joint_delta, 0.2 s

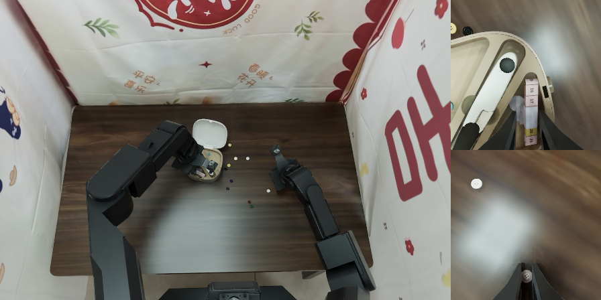R joints -25 21 25 -78 -29 13 60, 525 -167 13, 49 28 -82, 52 -86 1, 9. L joints 73 -14 -90 47 9 -75 -5, 518 104 50, -11 -20 -97, -88 48 0, 21. Camera 56 24 1254, 40 -2 -91, -2 -100 1

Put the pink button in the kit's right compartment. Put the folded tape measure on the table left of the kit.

R503502500505501498500496 L509502469499506508511491
